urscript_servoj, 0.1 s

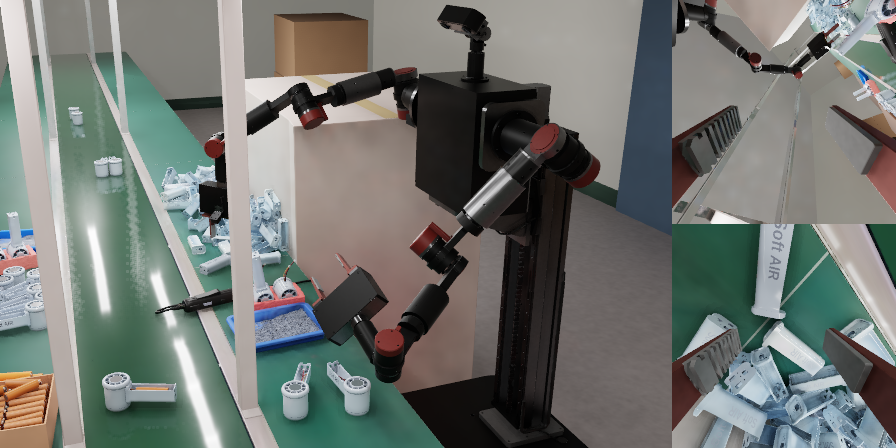R joints -11 97 -140 -39 62 -54 108, 528 -510 84, 3 -3 -100, 70 -72 4, 70. L joints -127 -104 32 -55 -61 123 -128, 441 185 242, 8 -94 33, 69 -18 -70, 70. Camera 943 1615 903, -32 -88 -34, -94 34 0
servoj([-0.1962, 1.6867, -2.4498, -0.6799, 1.0884, -0.9464, 1.8901]) # right
rq_move(0) # right
servoj([-2.2198, -1.8101, 0.5552, -0.9614, -1.0658, 2.1536, -2.2270]) # left
rq_move(1) # left

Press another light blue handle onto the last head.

servoj([-0.2264, 1.6885, -2.4994, -0.6599, 1.2100, -0.9472, 2.0078]) # right
rq_move(0) # left
